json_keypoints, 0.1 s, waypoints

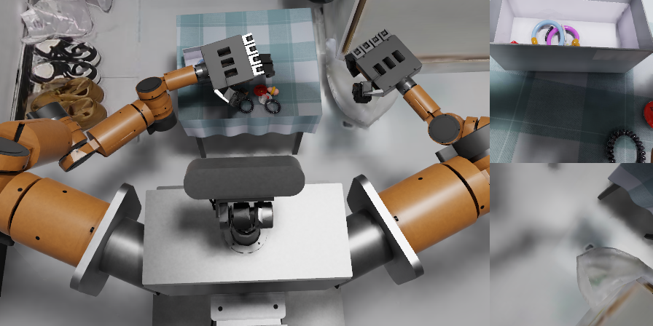R 450 -348 124, 8 8 -99, -99 8 -7, 34, tips -96 -77 145, -93 -111 149, -68 -127 147, -37 -90 43, -19 -109 36. L 469 -35 95, 17 -14 -98, 75 -62 22, 78, tips -96 68 154, -121 148 155, -97 168 153, -37 90 42, -19 109 34. Camera -219 0 1279, 34 -1 -94, -4 -100 -1
{"right": {"points": [440.7, -357.0, 242.9, 476.9, -349.9, 125.6, 423.5, -345.4, 121.7], "thumb": [-96.0, -77.4, 145.5], "index": [-93.5, -111.5, 148.9], "middle": [-68.0, -126.6, 146.8], "ring": [-37.3, -90.4, 42.8], "little": [-18.7, -109.1, 35.5]}, "left": {"points": [448.0, -18.8, 212.2, 505.4, -65.7, 105.9, 431.8, -4.8, 84.4], "thumb": [-96.1, 67.8, 154.3], "index": [-121.3, 148.0, 154.9], "middle": [-97.1, 167.7, 153.1], "ring": [-36.9, 90.5, 42.5], "little": [-18.7, 109.2, 34.0]}}

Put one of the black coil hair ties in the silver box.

{"right": {"points": [440.1, -357.0, 242.7, 475.9, -349.9, 125.4, 423.7, -345.5, 121.5], "thumb": [-96.3, -77.4, 145.5], "index": [-93.8, -111.9, 148.9], "middle": [-67.9, -126.6, 146.9], "ring": [-37.6, -90.7, 42.3], "little": [-19.2, -109.4, 34.8]}, "left": {"points": [442.7, -11.1, 194.6, 494.0, -52.0, 84.3, 424.2, 4.0, 68.5], "thumb": [-96.2, 69.0, 153.4], "index": [-116.8, 142.6, 155.1], "middle": [-92.6, 162.0, 153.4], "ring": [-37.2, 90.8, 42.2], "little": [-18.7, 109.3, 34.3]}}
